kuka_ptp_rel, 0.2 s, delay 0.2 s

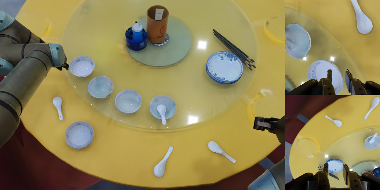R joints 45 -127 111 -96 -69 -41, 380 -302 421, 50 2 -87, -3 100 0, 30. L joints 103 -67 96 -125 -112 4, 608 418 133, 17 -35 -92, -11 92 -37, 29. Camera 84 -37 1003, 47 10 -88, 21 -98 0

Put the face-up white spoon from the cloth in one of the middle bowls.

R: GRIP(29.8)
L: PTP_REL {A1 0.08, A2 0.11, A3 -0.21, A4 0.31, A5 -0.29, A6 22.96}
L: GRIP(29.6)
